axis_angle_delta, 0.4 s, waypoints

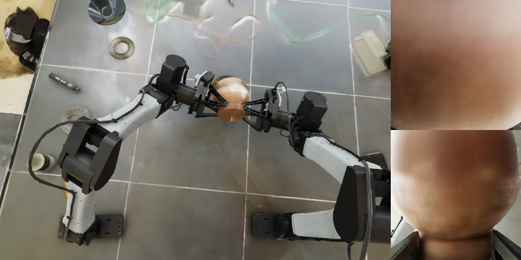R 356 -175 130, 30 94 -15, -19 -10 -98, 60. L 364 -98 132, -33 -94 -12, 18 -19 97, 61. Camera 146 -4 772, 22 -3 -97, 0 -100 3

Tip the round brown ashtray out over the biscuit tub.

right position: 0.9 2.0 3.1; rotation: 0.38 0.86 0.35 21.8; gripper: 5.9
left position: -0.4 -3.2 2.8; rotation: 0.25 0.94 -0.23 17.5; gripper: 5.9
